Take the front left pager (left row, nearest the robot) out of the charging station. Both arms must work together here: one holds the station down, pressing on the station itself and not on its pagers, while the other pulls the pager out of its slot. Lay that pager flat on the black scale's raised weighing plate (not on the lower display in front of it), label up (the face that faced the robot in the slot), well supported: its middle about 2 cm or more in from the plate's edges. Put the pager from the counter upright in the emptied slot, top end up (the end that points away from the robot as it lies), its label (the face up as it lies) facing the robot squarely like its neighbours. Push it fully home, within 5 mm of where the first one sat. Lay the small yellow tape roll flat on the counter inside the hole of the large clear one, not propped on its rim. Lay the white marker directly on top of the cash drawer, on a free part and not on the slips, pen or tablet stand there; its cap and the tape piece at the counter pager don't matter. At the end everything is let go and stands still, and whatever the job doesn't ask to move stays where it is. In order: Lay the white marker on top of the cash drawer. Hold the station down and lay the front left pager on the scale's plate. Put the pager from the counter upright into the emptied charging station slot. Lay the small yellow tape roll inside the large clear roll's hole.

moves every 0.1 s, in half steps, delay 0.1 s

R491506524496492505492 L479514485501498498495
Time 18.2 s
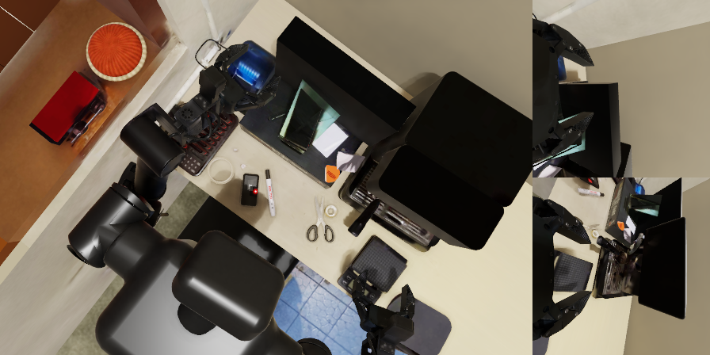C586 R581754210530560575593500463103e496711111 L505719340570526566569499428103e418748249

R483512546492486509492 L456530472501498498495
R482506563491480511493e619530491 L441550462500496500500
R489500545495486506500e589514493 L459540474e418474443
R489500542495486503491 L460544470e411464448
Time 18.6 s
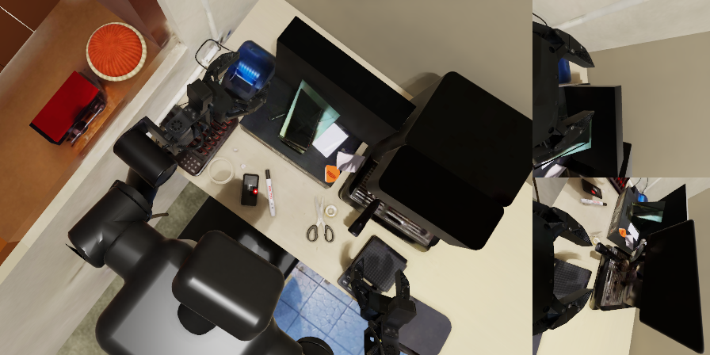C586 R577756218519565574596505472096e510715111 L498722336569523568570499429098e408746237

R477506551491486508491 L449540471500498503500
R474502564491482508493 L441554462500496503500
R486494548497486503500 L460542470e425446446
R480492543497488500491e568516527 L460548467495498503492e423436458
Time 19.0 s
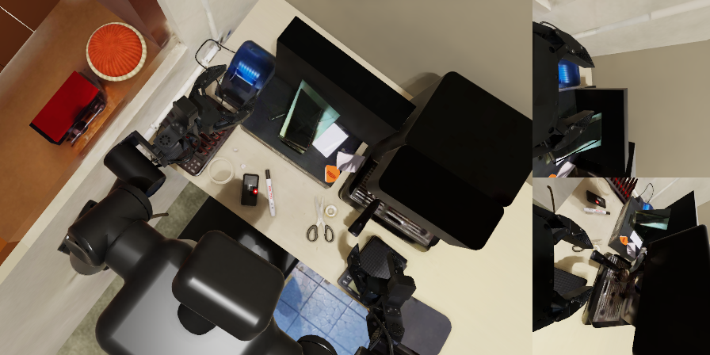C586 R573758227508570571598509481087e527721116 L490727331568521570572500430098e393737224

R462498546492488504491e578522543 L451542465499500502492
R457494555490484502493 L441554459497498503493
R479490542497488500500 L458544473497496503500e447436467
R473490540500490497491 L458542473496496502495e446432481
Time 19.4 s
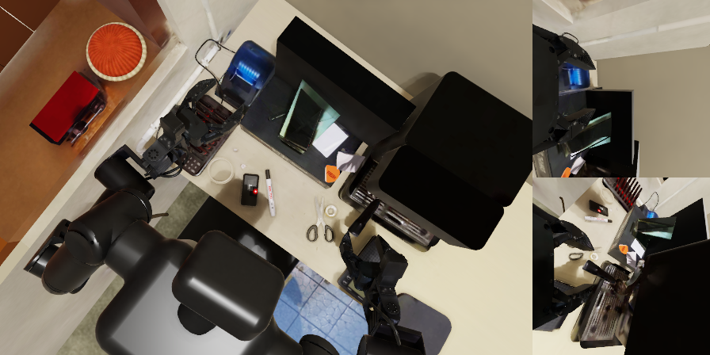C586 R565757237499574567599511490079e542727126 L480734325566520572574500432090e381723212

R454500534496490499492 L456542462
R438494544496488499493e567498545 L443552456497498503500
R470496527497492497500e559482520 L459538471e469442485
R468504520497494497492 L459540471497496500500e464444496
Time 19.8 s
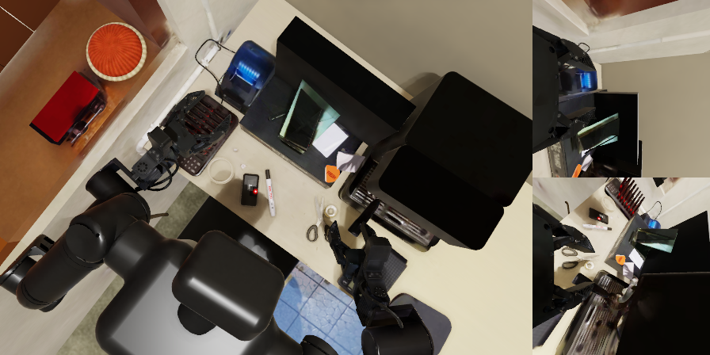C586 R556758242496576565599510495071e549729133 L472739319566519573574500433086e375713207

R448514519494492498492 L456538462
R432516527494490498494e532502534 L443552456497498503500
R459510518497492497500e535484511 L459536471
R456518510496492499492 L460534470497496500492e479462503
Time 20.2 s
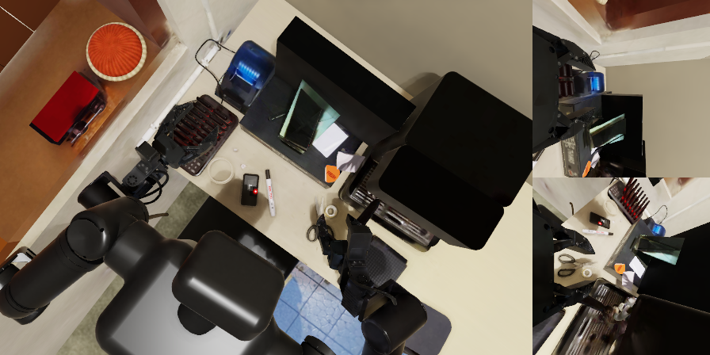C586 R547760246494578562600508499064e555730139 L464745313565518574575500434086e371703204

R448528509494494495492 L454532465501498498492e477458509
R429532511494490498494e528494523 L446548456497500500493
R450520511497492500500e536478509 L463534470
R456526503494494498492 L462530471499498502495
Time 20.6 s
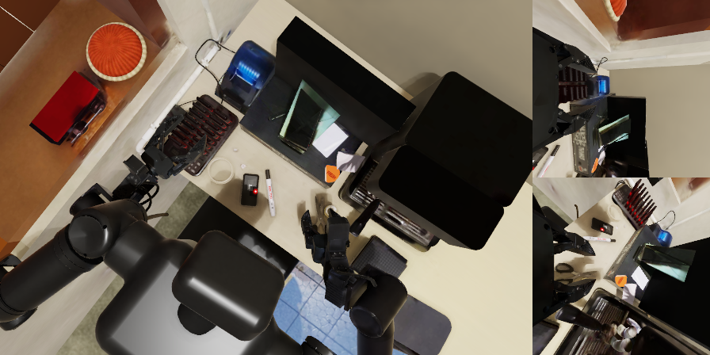C586 R535765248493581559600506504056e559729143 L454751306564517575576499435078e368696203

R448532507491494495492 L454530465500496500500e491480505
R430536510490492500494e512514551 L442544457e488480508
R454522509494494501500e526494532 L467532468499500502500
R458524504494494498492 L464530471
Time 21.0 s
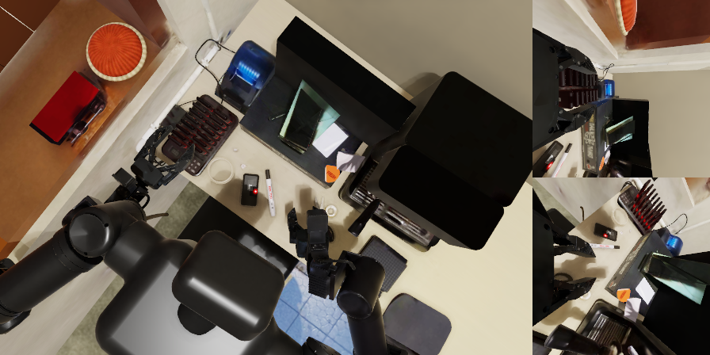C586 R527770249493584554600504507049e561730148 L446756301562516576578500437074e367693203

R449530505491494495492 L454528465501498498500e497498503
R432532507491492498494e493524556 L446538461e496498505
R454522509493494499500e508506540 L464530471499498502500
R466518506494496498492 L471524476500498500492
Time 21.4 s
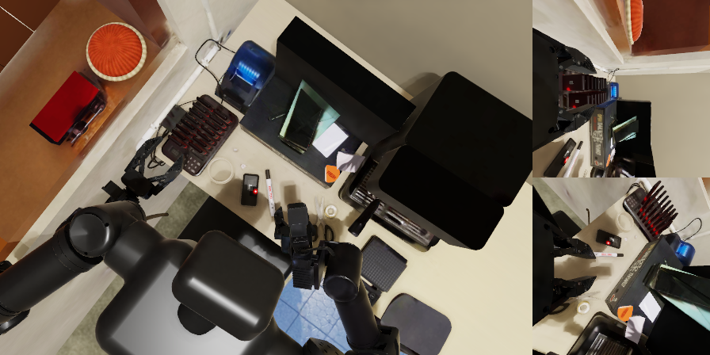C586 R516777250493587549599502510042e561733157 L437761294561515577578500438074e367693203

R468516507495498496492 L472518477501498498492
R463514504496498499494 L474520481500498500493e493504512
R471512504497498500500e510498526 L479516485e489502517
R479510503497498500500e519490524 L487514484
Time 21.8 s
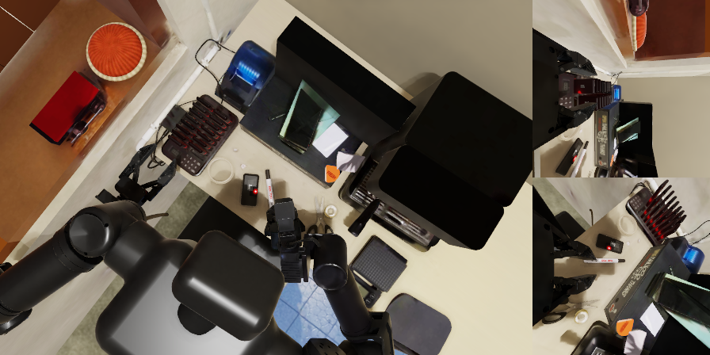C586 R510779251493588546599502511035e560735162 L432764290560514578579500439066e368694203

R489508501 L489510488500500500500
R490506502498498499500 L491508492
R489504504 L492506494
R490504502498498499500e509496518 L492506494e494502511
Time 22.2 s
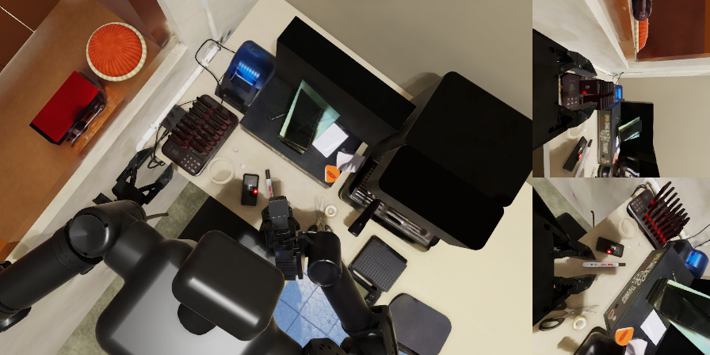C586 R508781251493589545599501512035e561734165 L430766289560514578579500439066e367694204

R490506502e510494519 L492506494e493502512
R495506503 L495508493500500500500
R496504502498500499500 L497506495
R496502502 L498502496
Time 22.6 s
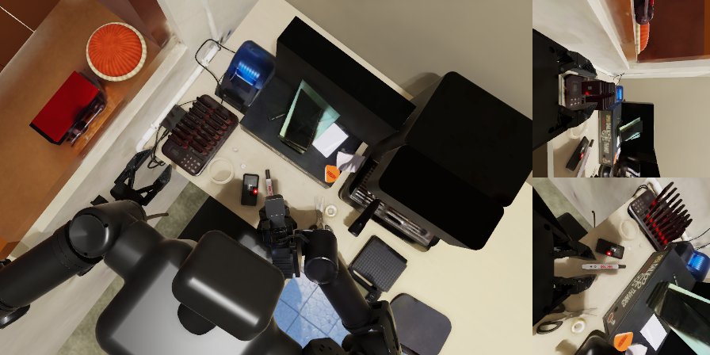C586 R506782251494589544599500513035e562734167 L428767288560514579580500439066e367695205

hold
hold
hold
R498522519
R496546536
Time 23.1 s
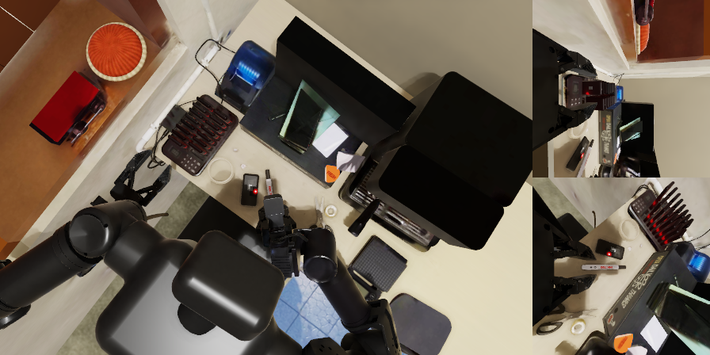C586 R506783252494590544599500513035e561735168 L428767287560514579580500440066e367695205

R493554533497498500495
R494550526
R497534516
R498520506
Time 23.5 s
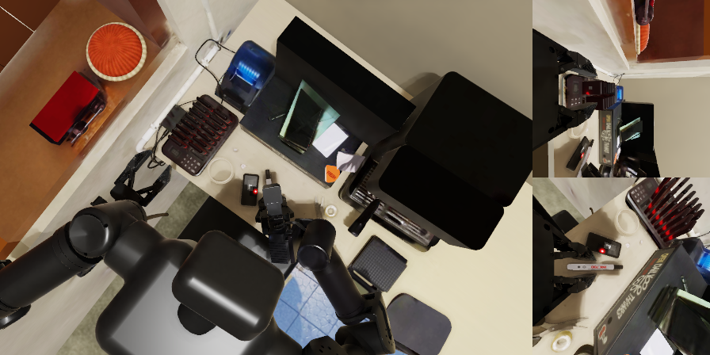C586 R505793259493590543599501514031e559737171 L428767287560514579580500440066e367695205

R499506502500500500476
R499502502500500500476
R500500500500500500483
R500500500500500500493
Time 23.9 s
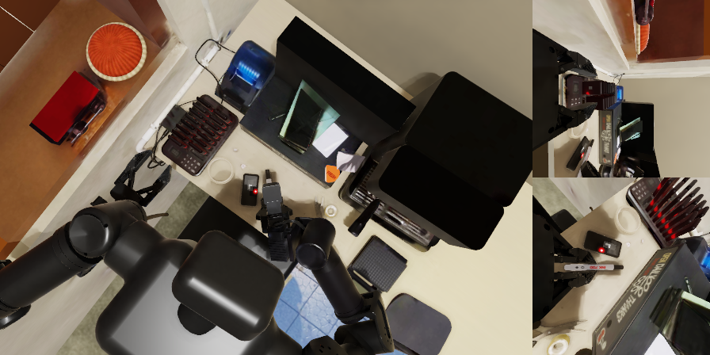C586 R505794259493590543599501514015e558737172 L428767287560514579580500440066e367695205

R500500500500500500493
R500500500500500500493
R500466500
R500430500
R490416538506488502490
R480422572507476504490
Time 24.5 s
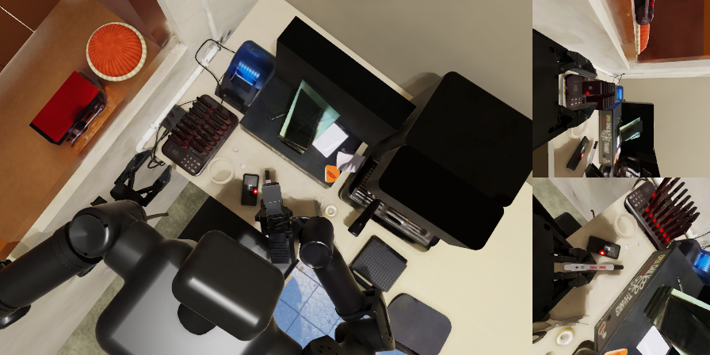C586 R503784259491590542598502517015e560735178 L428767287560514579580500440066e367695205

R479424592509472502490
R477426597510470500490e535438624
R480442587507474501490e536428610
R495452579505480497490
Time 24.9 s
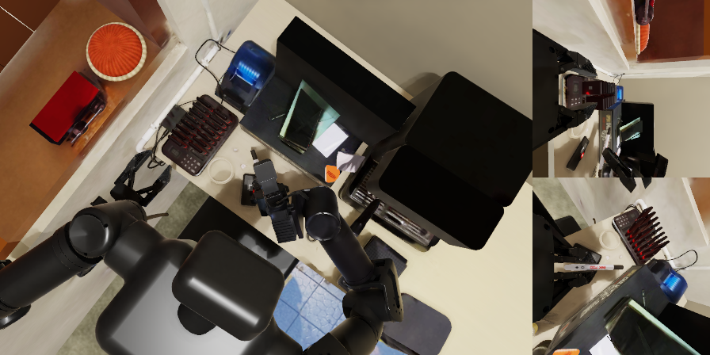C586 R498772274480588543594504534015e563729195 L428767287560514579580500440066e367695205

R496460571503482497490
R494474545501488498490
R501480550500492497490e514442553
R500482560498488496490e513428563
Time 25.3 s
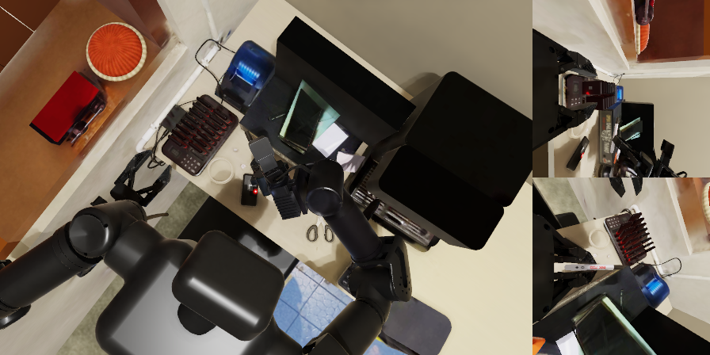C586 R495766286475588541589505545015e564718211 L428767287560514579580500440066e367695205

R510474576501488493490
R505482551501492496490
R509492539500494497490
R512498536498494499490e511446527
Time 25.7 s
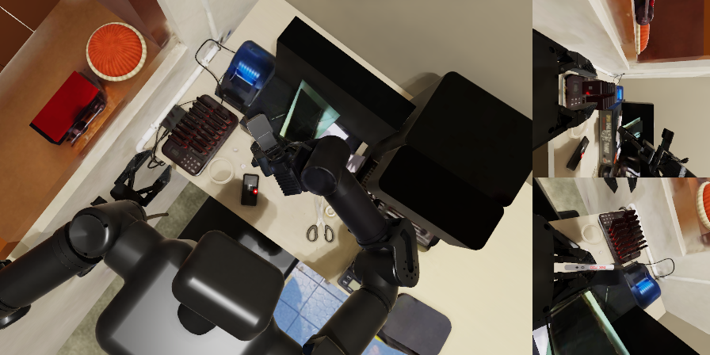C586 R497763297475588539586502551015e565709220 L428767287560514579580500440066e367695205

R515496535500496497490e515438526
R521498531501496493490
R515500523
R509498518
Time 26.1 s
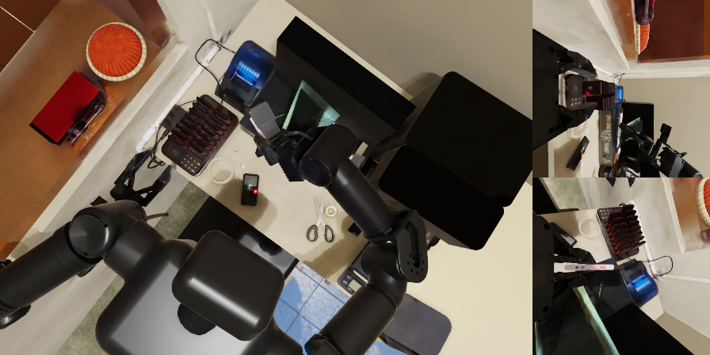C586 R499762304475589538584501554015e566700224 L428767287560514579580500440066e367695205

R507498514498498499490e507458514
R504500511e510454513
R513498513
R511500509500498497490
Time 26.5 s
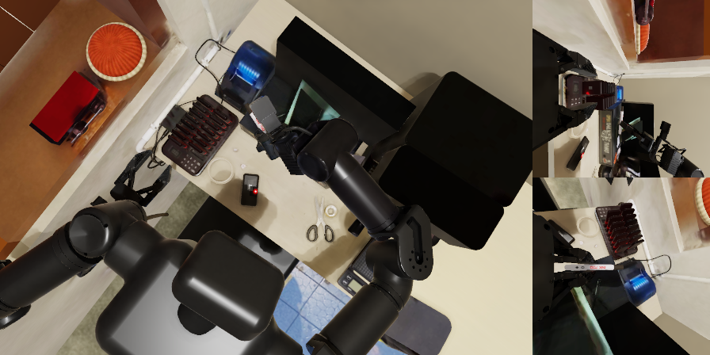C586 R500762306475589537584501554015e566695226 L428767287560514579580500440066e367695205

R507500511
R504500508
R502500504e501482506
Re502482504
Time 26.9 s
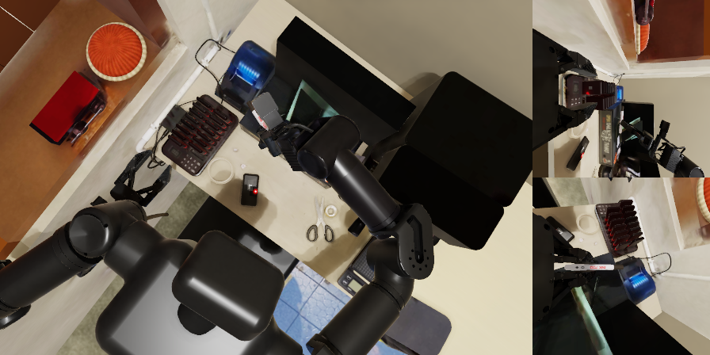C586 R500762307475589537583501555015e566693227 L428767287560514579580500440066e367695205

hold
hold
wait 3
R501522498
R501544498
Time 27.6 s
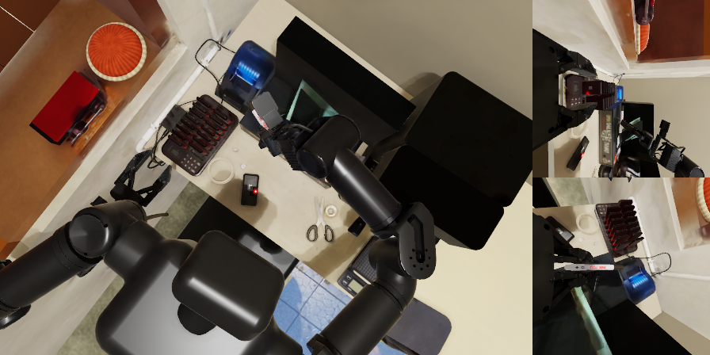C586 R501763308475589537583500555015e567692227 L428767287560514579580500440066e367695205

R500546497
R498532496
R500514500498500499514
R500506500498500499514
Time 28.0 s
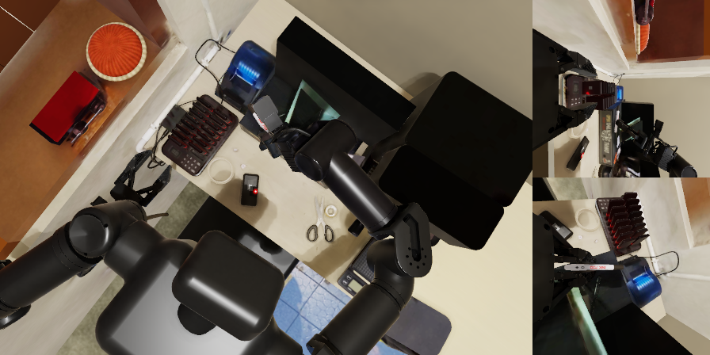C586 R501770307475590536583501555016e566695226 L428767287560514579580500440066e367695205

R500502500500500500511
R503502503500500500505
R503502503
R504502501
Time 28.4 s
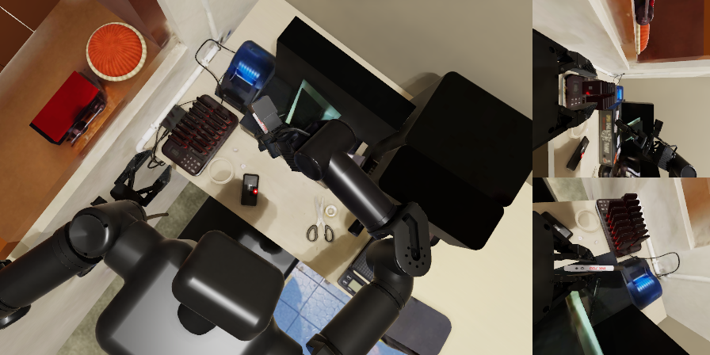C586 R500770307474590536583501556026e566695227 L428767287560514579580500440066e367695205

hold
R500470500
R498442499
R471448491506496502500
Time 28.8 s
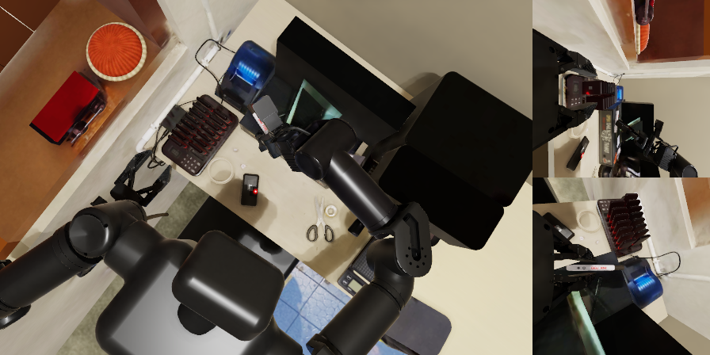C586 R501767307475590535583501555027e566694227 L428767287560514579580500440066e367695205

R445474476508492506500
R434494464506492508500
R438504462508492509492
R435510457507490511492
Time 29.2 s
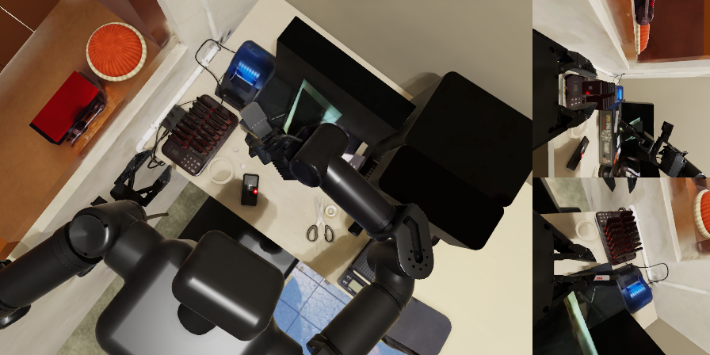C586 R492762303471587539581500559026e567695226 L428767287560514579580500440066e367695205

R437514451507490511494
R459508469503494505500
R459514469503494505495
R447516464506492508495
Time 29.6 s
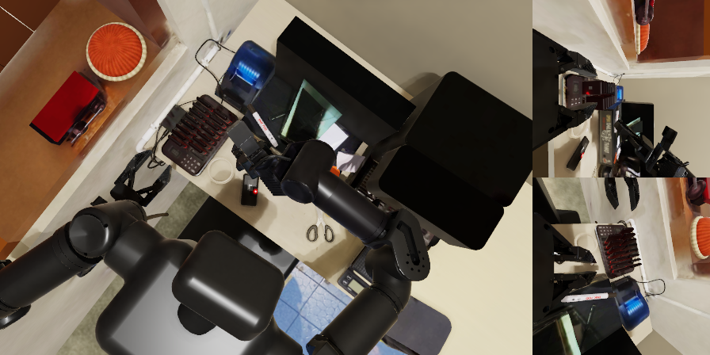C586 R482764296465584542578501563020e567701222 L428767287560514579580500440066e367695205

R435524449507490511500
R460514467505494507500
R460514467502494507495
R451514465506492508495
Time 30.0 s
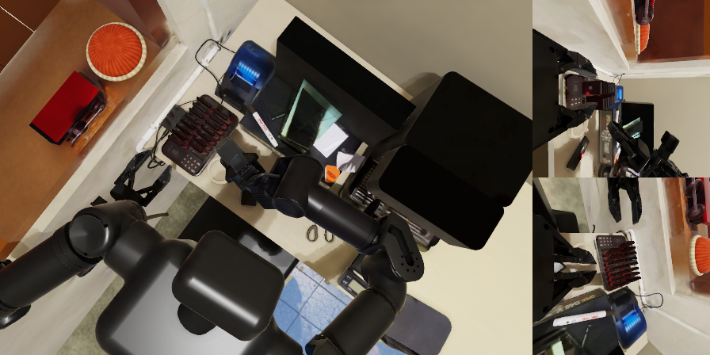C586 R473767289460580544575501566015e566707219 L428767287560514579580500440066e367695205

R435522449507490511500
R457514464502494507500e490536481
R457516467502494507500e486536483
R445516473508492509500
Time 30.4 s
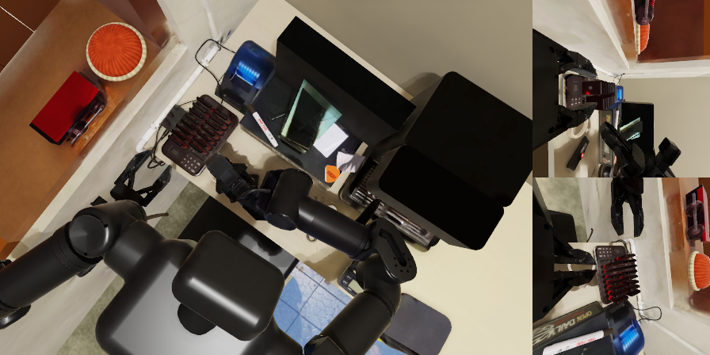C586 R465771283454577545572501570011e565713216 L428767287560514579580500440066e367695205

R427522456507490511500
R428524480508490509489
R428524506510488510489
R436524518508490509494
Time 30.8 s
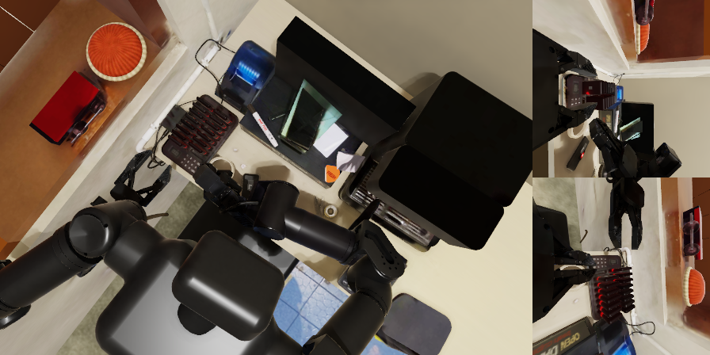C586 R452774280447570548567500574003e561719214 L428767287560514579580500440066e367695205

R462516508503494505500e476522498
R479522503e479524491
R485530506
R483532504
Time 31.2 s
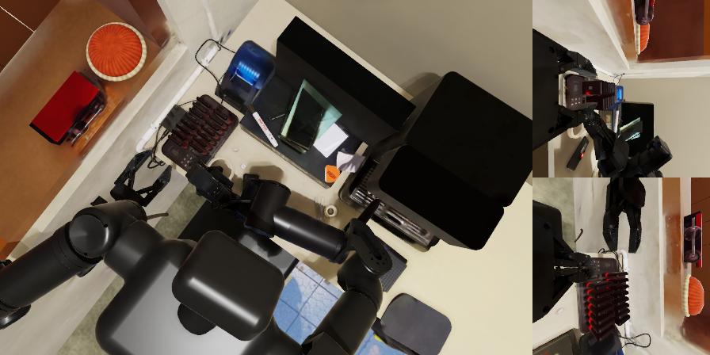C586 R446779283444567548564499577000e556723215 L428767287560514579580500440066e367695205

R486524501
R492518501
R493516499
R493514499
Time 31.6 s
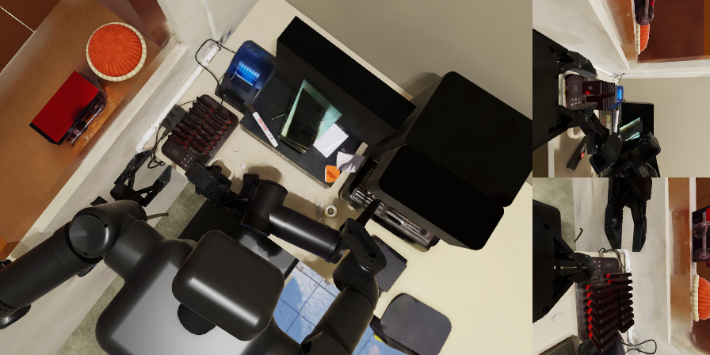C586 R445784284444567548565500576000e554725214 L428767287560514579580500440066e367695205

R494508498
R496506499e493514489
R497510497e493516486
R498514496
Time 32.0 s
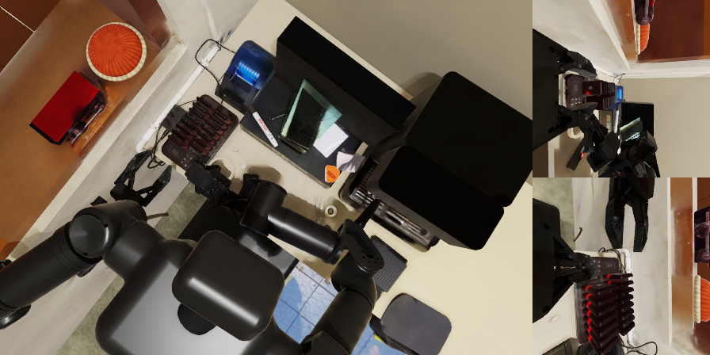C586 R444785284443567548564499577000e553726214 L428767287560514579580500440066e367695205

R501518496
R502518494
R504518493
R505518491
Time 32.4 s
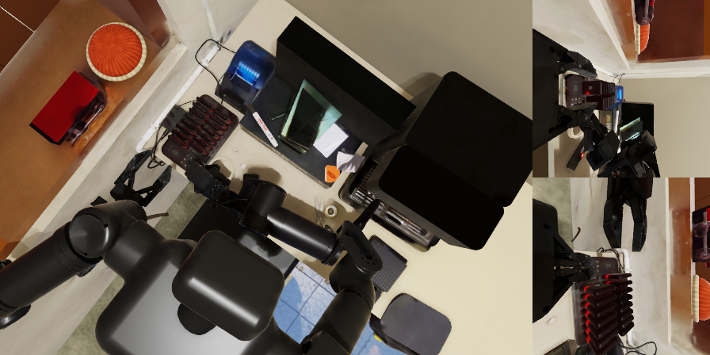C586 R443785285442566549564500577000e552727213 L428767287560514579580500440066e367696205

R505518491
R505518491
R505518491
R505518491
R505518491
R505518491
R505518491 L510516519509500492500
R505518491 L520530535520498485500
R505518491 L529538547524498481500
R505518491 L532534549524498481500
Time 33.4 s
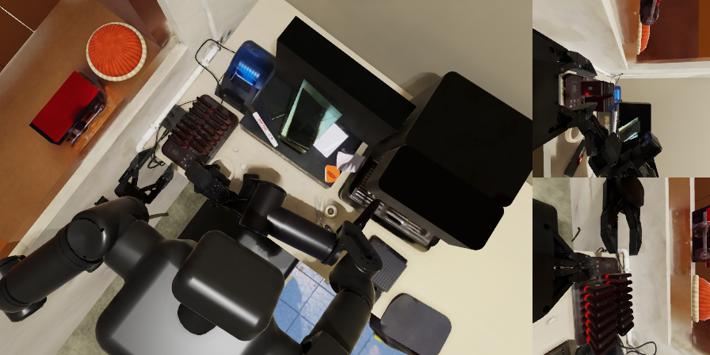C586 R443785285442565549564500577000e552727213 L430771291560501580580500440066e372708208

R505518491 L530522545516500487500
R505518491 L529510540508500494500
R505518491 L523500532
R505518491 L521498528
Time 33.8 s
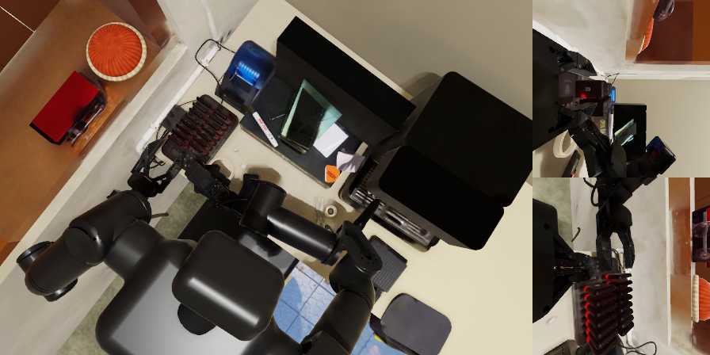C586 R443785285442565549564500577000e552727213 L435775298560493580580499440066e378721213

R505518491e496510489 L512494520503500500464
R505518491e496510489 L505494509503500500464
R506518489 L501496506501500498472
R506518489 L500498503500500500481
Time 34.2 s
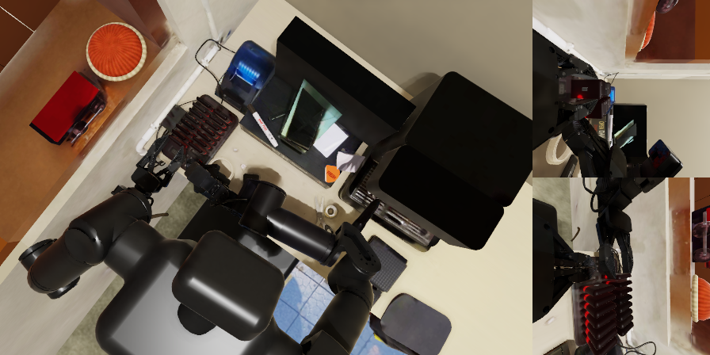C586 R443785285442565549564500577000e551728212 L437774300560492580580500440050e379722214

R506518489 L500498503500500500481
R506518489 L500498503500500500481
R506518489 L500480500
R506518489 L500462500
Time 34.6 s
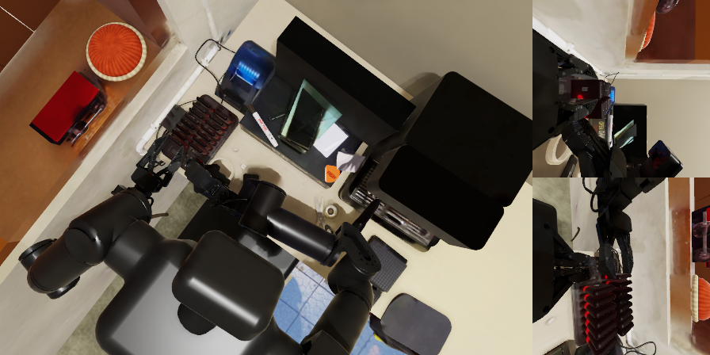C586 R443785285442565549564500576000e551728212 L437774301560492580580499440050e378721213

R506518489 L498450499
R506518489 L497452497
R506518489 L495454496
R506518489 L497456495e472460500
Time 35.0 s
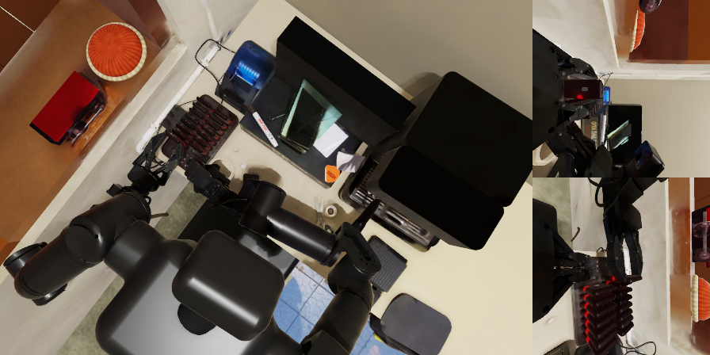C586 R443785285442565549564500576000e552728212 L437764301559492580580499440050e373714211

R524478481497500497514 L495450491e470450496
R540440471498502499506 L497446487497500500490
R558440486513508500509e546500450 L499456479487496500490
R567466498524512499500e548508428 L503466471478496498490
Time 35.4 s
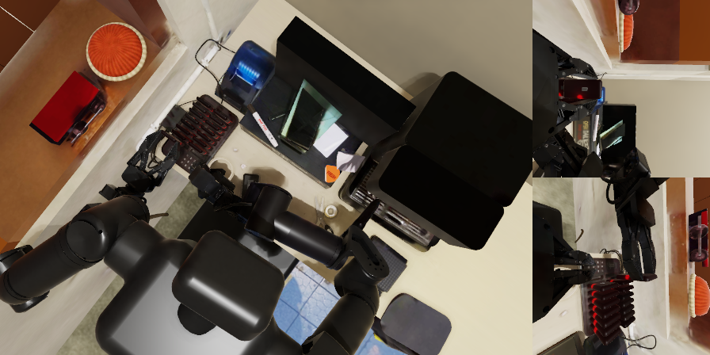C586 R450778283445565552566496575006e557727207 L437754299558494581581497441050e368704209

R557496487518512500500 L501474470481496498490
R553496495523512501511 L512474473477494497490
R563494505528516500510 L522472477470490496490
R560498508530518499517 L537464486465488492490
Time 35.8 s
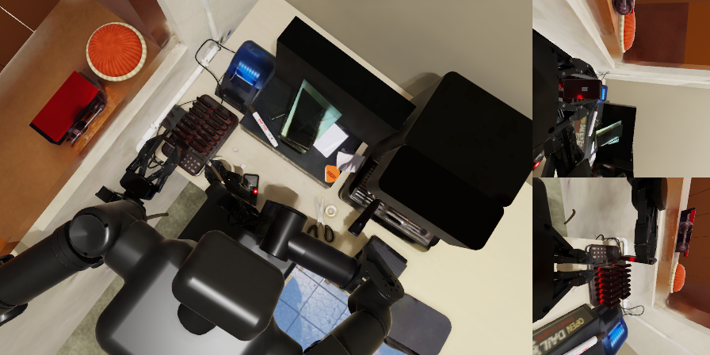C586 R462776283451555567573484567014e564728196 L439750295555504583583488445050e365693206

R550496515531516500513 L547468497465488492490
R541496516531518500518 L558472509468488492490
R544500516530520499513e491518454 L563476515468488492490
R535494508528520500518 L569484520469488490490
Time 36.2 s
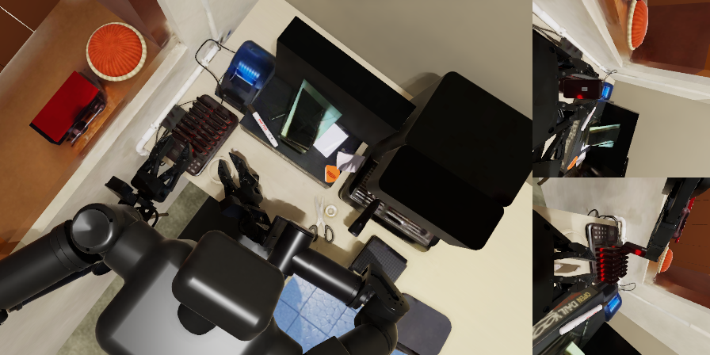C586 R473773288462537585580468550033e567729186 L448745296548523585587473458050e364684205

R537492505527520499513 L572492523470488489490
R520498498514512499509 L549492517484492492490
R514496496513512500512 L549494519486494491490
R518482500521518499510 L556516523478490492490
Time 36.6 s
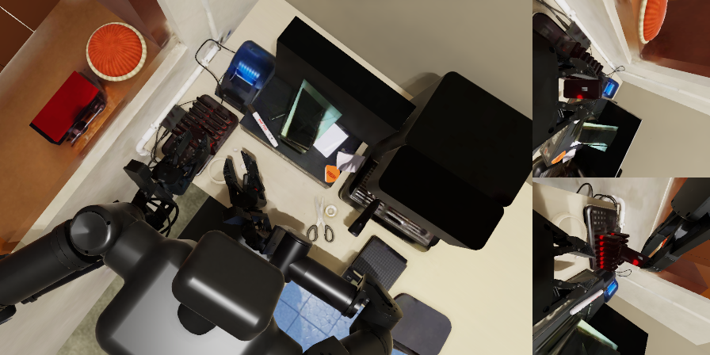C586 R480771290473522594585460534049e564732181 L459746299543536583588462471050e365691206

R508490496516514500508 L552500522485492490490
R504488495514514499512 L552498525486492491490
R507480498517516496510 L551514523482490493490e537598530
R502482494515514497507 L554506526485492490490e541598539
